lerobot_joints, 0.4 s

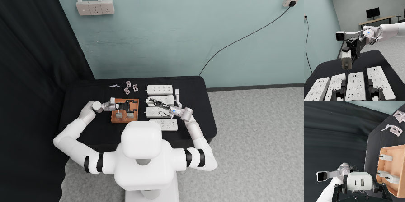R joints 6 30 -12 -107 111 45 -5, 445 -60 224, 50 86 -5, 20 -17 -96, 48. L joints -56 52 79 -77 -62 -30 -59, 424 62 205, 0 -100 -5, -98 1 -20, 47. Camera -197 -34 1317, 51 -2 -86, -5 -100 -1
{"right_j1.pos": 6.1, "right_j2.pos": 30.2, "right_j3.pos": -12.1, "right_j4.pos": -106.9, "right_j5.pos": 110.7, "right_j6.pos": 45.2, "right_j7.pos": -4.8, "right_grip.pos": 68, "left_j1.pos": -56.4, "left_j2.pos": 52.1, "left_j3.pos": 78.9, "left_j4.pos": -77.1, "left_j5.pos": -61.6, "left_j6.pos": -29.7, "left_j7.pos": -59.0, "left_grip.pos": 67}

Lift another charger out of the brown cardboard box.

{"right_j1.pos": 19.3, "right_j2.pos": 32.6, "right_j3.pos": -16.0, "right_j4.pos": -102.0, "right_j5.pos": 113.8, "right_j6.pos": 47.2, "right_j7.pos": -22.6, "right_grip.pos": 4, "left_j1.pos": -64.6, "left_j2.pos": 56.5, "left_j3.pos": 81.6, "left_j4.pos": -83.9, "left_j5.pos": -51.4, "left_j6.pos": -13.6, "left_j7.pos": -56.2, "left_grip.pos": 69}
